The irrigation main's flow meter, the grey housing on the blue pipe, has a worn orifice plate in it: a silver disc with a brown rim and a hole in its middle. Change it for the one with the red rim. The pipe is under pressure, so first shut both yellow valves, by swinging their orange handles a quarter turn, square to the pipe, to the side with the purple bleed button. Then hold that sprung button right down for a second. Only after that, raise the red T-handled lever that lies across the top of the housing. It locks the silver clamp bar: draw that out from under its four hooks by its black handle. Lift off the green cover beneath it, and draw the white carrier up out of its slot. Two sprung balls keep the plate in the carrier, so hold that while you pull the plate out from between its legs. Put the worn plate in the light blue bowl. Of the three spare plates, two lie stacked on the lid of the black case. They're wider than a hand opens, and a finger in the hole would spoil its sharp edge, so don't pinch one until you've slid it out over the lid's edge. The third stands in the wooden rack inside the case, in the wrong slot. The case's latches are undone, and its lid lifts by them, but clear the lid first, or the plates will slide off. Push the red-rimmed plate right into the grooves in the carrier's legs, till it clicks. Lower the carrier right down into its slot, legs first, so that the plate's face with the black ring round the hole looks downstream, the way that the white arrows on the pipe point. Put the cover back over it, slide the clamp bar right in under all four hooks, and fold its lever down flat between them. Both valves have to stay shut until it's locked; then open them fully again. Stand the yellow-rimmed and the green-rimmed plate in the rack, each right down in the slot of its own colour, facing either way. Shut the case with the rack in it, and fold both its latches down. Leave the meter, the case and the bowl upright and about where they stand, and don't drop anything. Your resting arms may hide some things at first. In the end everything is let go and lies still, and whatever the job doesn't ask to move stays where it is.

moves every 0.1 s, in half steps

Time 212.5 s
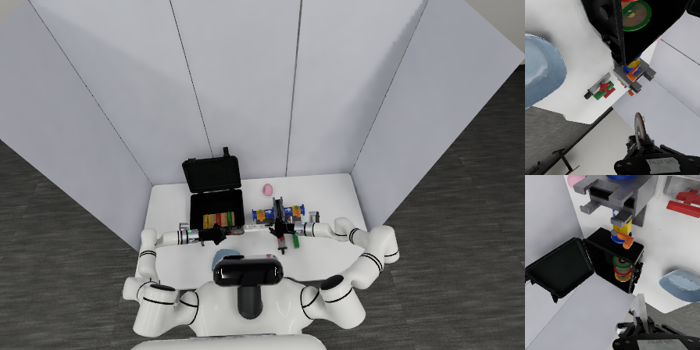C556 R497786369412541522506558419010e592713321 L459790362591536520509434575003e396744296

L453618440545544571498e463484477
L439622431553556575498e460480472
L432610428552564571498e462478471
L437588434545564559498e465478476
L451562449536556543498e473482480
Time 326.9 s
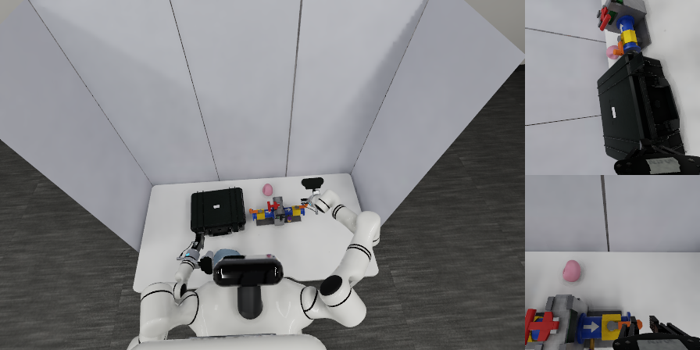C556 R550806414494587550599500512025e580710333 L427805373513545588498589455000e410749251

L567446538519512489500e495508521
L570438538520510483500e497508522
L573430538523510483500e495508526
L570426538523508483500e497510530
L566426536523506483500e496510532
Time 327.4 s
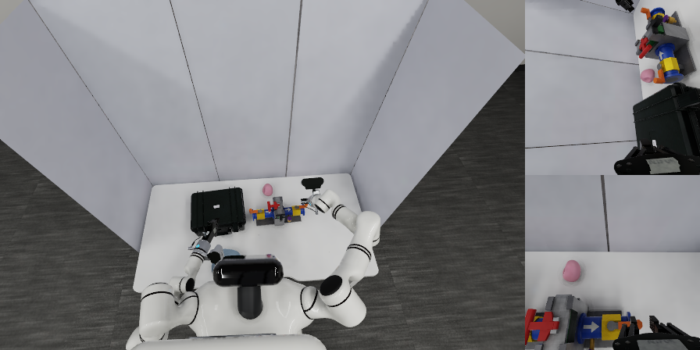C556 R550806414494587550599500512025e580710333 L445788383526525593506596472000e408751257

L562426534521504482500e492508536
L550434531518500477500e491508539
L540442528515496479500e494506539
L532454526511494487500e494506539
L525468524507492485500e497506540
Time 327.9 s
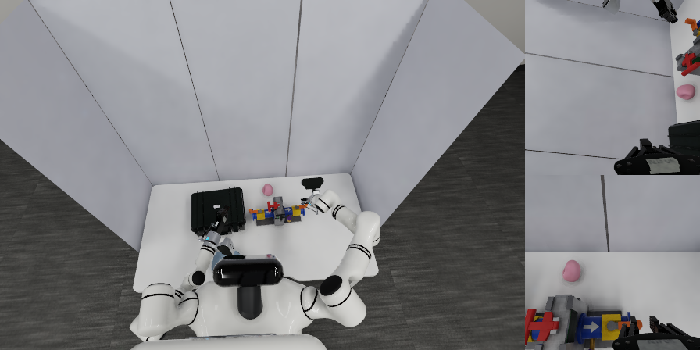C556 R550806414494587550599500512025e580710333 L456773390526508596519597486000e406753267

L520484520502492489500e498504541
L517502517496492495500e498504541
L512518513492490496500e500502540
L512534509487490499500e501502542
L511546505484492505500e502500540
